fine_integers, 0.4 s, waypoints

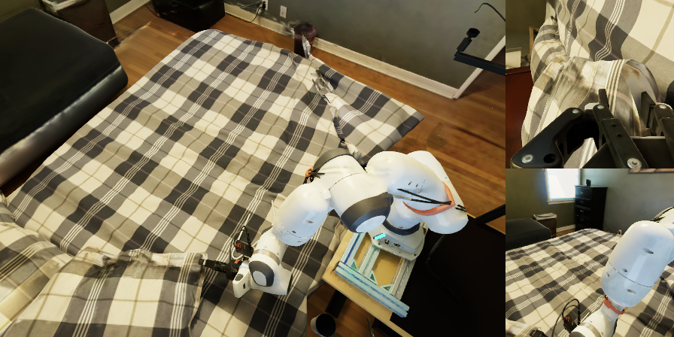R 502 523 131, 90 31 -32, -25 -24 -94, 34. Camera 228 586 1203, 29 -41 -86, -81 -58 0
50167,52332,13093,-17173,10467,-9216,3361

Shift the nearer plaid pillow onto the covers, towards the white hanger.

50518,52497,10819,-16873,10654,-8881,1
